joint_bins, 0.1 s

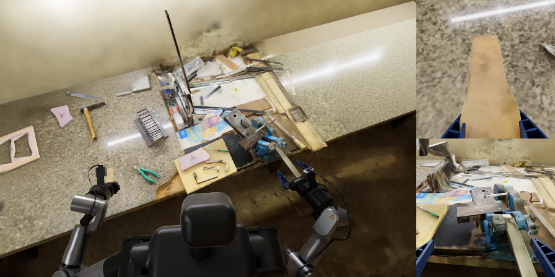R joints 7 -29 -63 -120 84 -79 47, 345 -415 203, 89 37 -26, 38 -92 2, 101. L joints 12 60 26 -128 -126 -73 -114, 377 428 83, 64 7 -76, 12 -99 0, 44. Camera -106 -23 1255, 52 -3 -86, -7 -100 -1

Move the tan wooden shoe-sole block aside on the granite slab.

128 128 128 128 128 128 128 255 122 127 125 137 127 131 132 0
